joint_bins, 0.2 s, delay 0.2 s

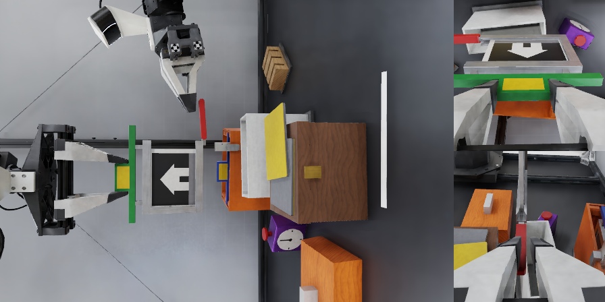R joints -40 1 46 -54 -49 29, 176 -59 196, 3 98 -18, 100 -1 7, 7. L joints 22 19 -35 1 106 112, 168 52 302, 2 1 -100, 0 100 1, 40. Camera -297 11 227, 98 1 -17, -17 0 -98

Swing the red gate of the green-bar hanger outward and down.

128 130 128 130 127 126 25 128 128 128 128 128 128 0
